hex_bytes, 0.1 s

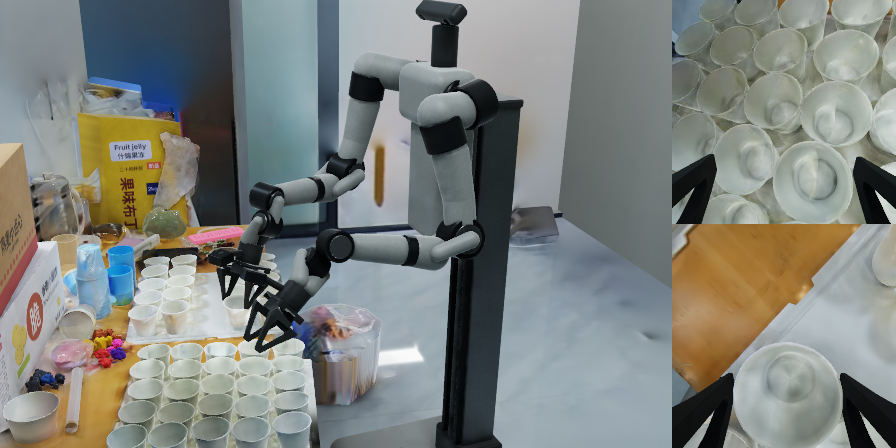R -227 758 1566, -26 91 -34, -79 0 61, 67. L -156 709 1288, -64 64 -42, -35 24 91, 87. Base. Camera 832, 0 34 94, 100 0 0

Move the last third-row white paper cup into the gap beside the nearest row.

7FC8068098008008000F0800800800800800800056800800800
